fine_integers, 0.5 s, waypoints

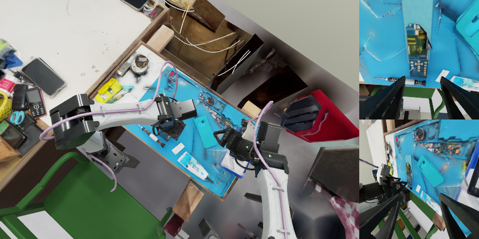R 312 -26 134, -4 68 -73, 15 -72 -68, 72. L 230 157 67, 2 -3 -100, 16 -99 3, 66. Camera 112 7 963, 19 15 -97, 64 -77 0
31181,-2646,13433,-23801,-1983,-200,7176,23047,15714,6678,30997,2492,206,6619

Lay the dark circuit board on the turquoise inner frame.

31154,-2905,15196,-23077,-1661,-472,7272,22525,16412,5478,31472,2316,-76,6646
